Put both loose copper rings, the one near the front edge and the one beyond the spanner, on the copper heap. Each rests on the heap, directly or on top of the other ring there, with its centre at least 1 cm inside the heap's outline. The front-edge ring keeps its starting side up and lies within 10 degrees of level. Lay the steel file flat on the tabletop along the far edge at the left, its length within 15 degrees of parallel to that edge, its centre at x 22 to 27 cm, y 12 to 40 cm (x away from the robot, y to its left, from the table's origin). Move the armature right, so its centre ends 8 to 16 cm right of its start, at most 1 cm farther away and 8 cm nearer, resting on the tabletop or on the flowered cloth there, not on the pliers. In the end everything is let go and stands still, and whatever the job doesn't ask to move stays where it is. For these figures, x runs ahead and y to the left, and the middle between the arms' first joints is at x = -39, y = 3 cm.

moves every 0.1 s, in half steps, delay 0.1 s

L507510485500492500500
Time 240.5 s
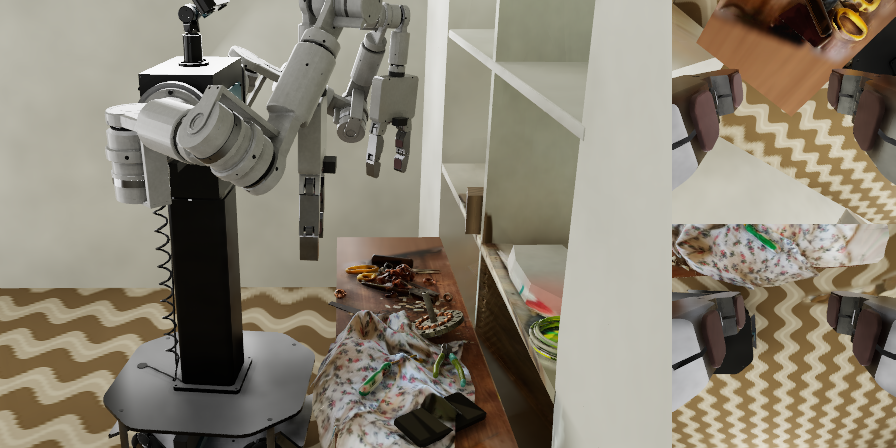C521 R486639587498600499491499400101e466585534 L535664798493600500424495435102e511622827

L515516472502484498500
L523528449502472498500e502496502
L531540432502464498500e504496498
L536548424502460498500
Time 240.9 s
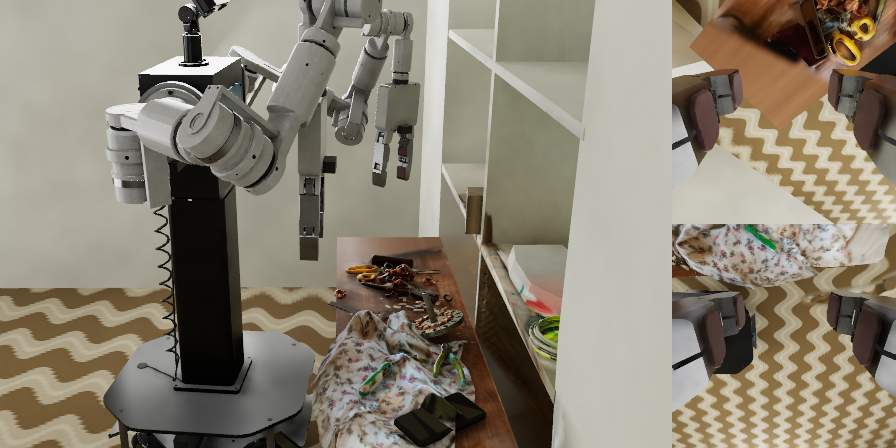C521 R486639587498600499491499400101e466585534 L540671787494600499439496421102e511624824

L538550418502456498500
L537550414502456498500
L537552412502456498500
L535552412502456498500
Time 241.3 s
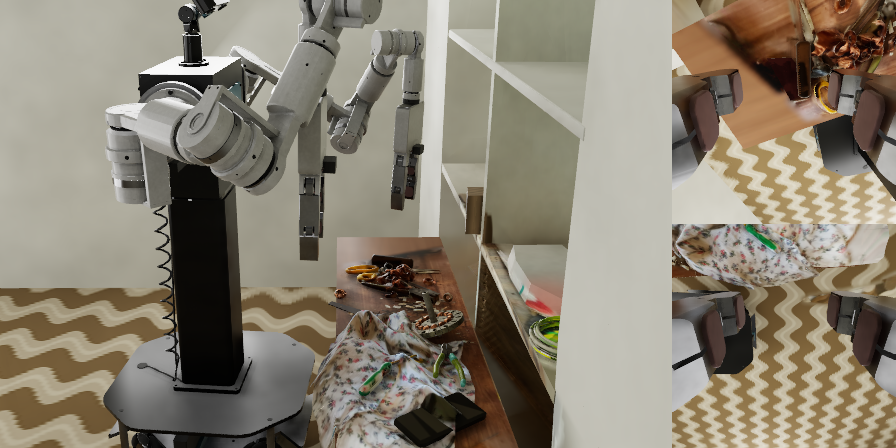C521 R486639587498600499491499400101e466585534 L548682768496600498469497405102e512627813

L537550414504456498500
L537550414502456498500
L537550414502456498500
L534556418502456498500
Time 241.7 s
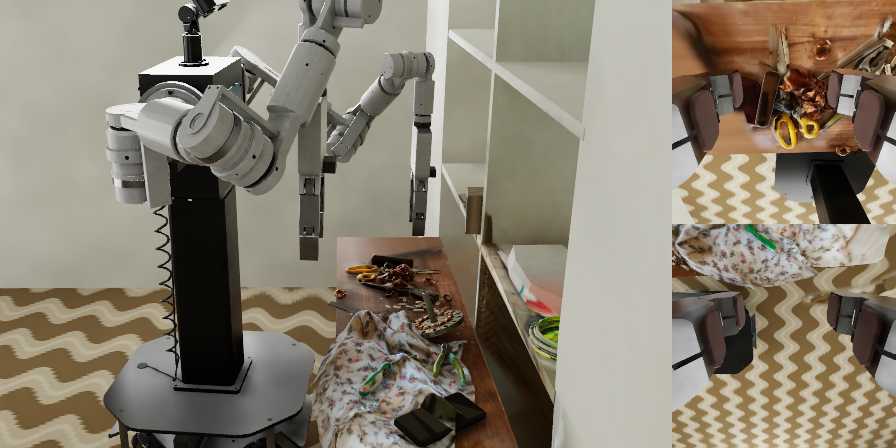C521 R486639587498600499491499400101e466585534 L556694749498600499504499400102e512631799

L532560424502456498500
L524562443502468500500
L518560460502480500500
L511546475502486498500
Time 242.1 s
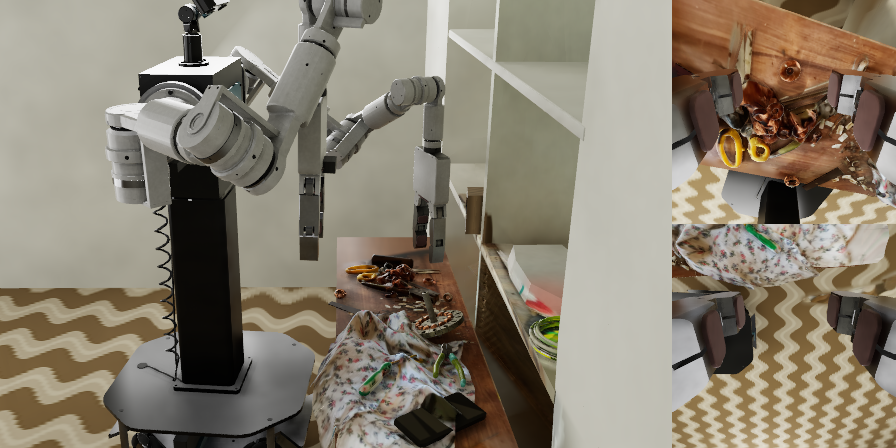C521 R486639587498600499491499400101e466585534 L562708735499600499528499404102e510633789

L507532489502490500500
L506514497e504492504
L504500504e507490509
L507494507
